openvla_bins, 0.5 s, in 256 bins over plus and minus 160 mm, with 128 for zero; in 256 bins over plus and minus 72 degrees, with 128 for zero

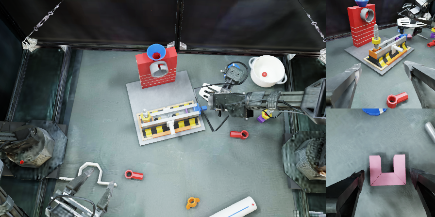R 216 -38 1000, 25 -9 96, 86 47 -18, 60. L -168 189 741, 51 -78 37, 86 46 -22, 58. Camera 943, 0 -36 -93

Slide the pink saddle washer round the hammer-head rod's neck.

127 128 128 128 128 128 255 128 128 128 128 128 128 250
